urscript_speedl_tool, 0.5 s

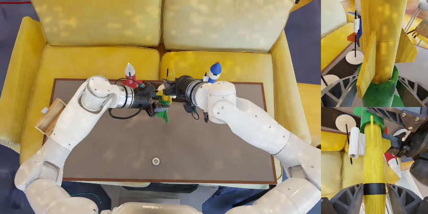R 52 923 521, -46 65 61, -88 -25 -39, 30. L 36 1049 493, 83 53 18, 32 -17 -93, 44. Camera 1459, 2 91 41, 100 -2 0

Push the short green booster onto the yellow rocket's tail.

speedl(in_tool([-0.001, 0.001, -0.001, 0.00, 0.00, 0.00]), a=5) # right
rq_move(255) # right
speedl(in_tool([0.028, -0.001, -0.012, 0.00, 0.00, 0.00]), a=5) # left
rq_move(255) # left
